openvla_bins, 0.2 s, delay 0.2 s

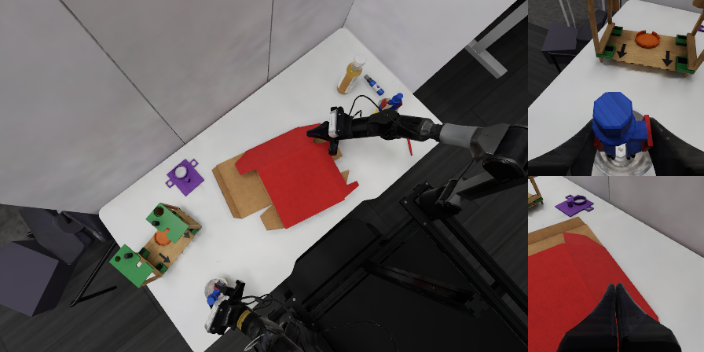R 147 -132 819, -85 3 53, 9 -98 19, 0. L -143 348 775, -71 -18 68, 40 -90 18, 43. Camera 948, 1 -20 -98

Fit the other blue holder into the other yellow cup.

128 128 128 128 128 128 0 129 129 127 128 129 127 0
